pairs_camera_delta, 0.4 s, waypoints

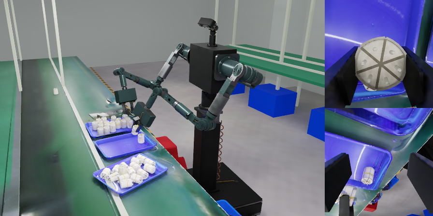R -230 25 2041, 18 98 6, 70 -17 70, 57. L -166 127 1864, -46 80 39, -57 -60 56, 36. Camera 884, 0 -94 -34

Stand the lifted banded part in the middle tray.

R: position x=-8 y=+23 z=+90 rotation rx=+15.3 ry=-13.1 rz=+7.8 grip=-1 | L: position x=+9 y=+57 z=-27 rotation rx=-17.6 ry=+0.8 rz=-13.1 grip=-11
